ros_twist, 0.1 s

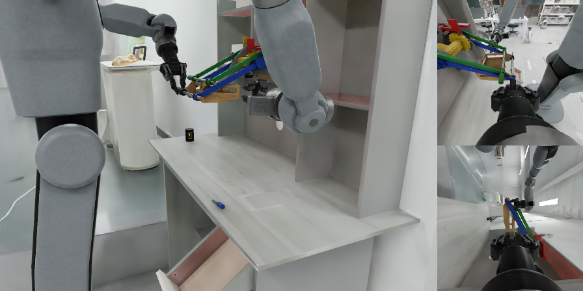R 464 -42 290, 5 100 2, 7 -3 100, 20. L 341 166 275, 0 -71 -70, -100 0 0, 22. Camera 25 -881 410, 38 88 -28, 92 -40 0

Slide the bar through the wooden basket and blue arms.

right_twist: {linear: {x: -0.076, y: 0.003, z: 0.008}, angular: {x: 0.26, y: 0.49, z: -0.38}}
right_gripper: {position: 0.000}
left_twist: {linear: {x: 0.000, y: 0.000, z: 0.000}, angular: {x: 0.00, y: 0.00, z: 0.00}}
left_gripper: {position: 0.000}
